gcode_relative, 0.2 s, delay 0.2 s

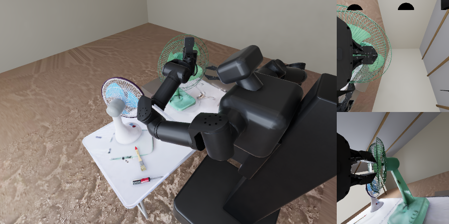R 383 -392 323, 83 53 17, -11 46 -88, 39. L 480 -271 504, 65 -75 -14, -75 -66 2, 0. Camera -74 558 945, 46 -53 -71, -76 -65 0

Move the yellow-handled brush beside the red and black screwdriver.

T1 G91 G1 X0.0 Y0.0 Z0.0 A0.0 B0.0 C0.0 S0.0
T2 G91 G1 X-10.5 Y8.0 Z2.6
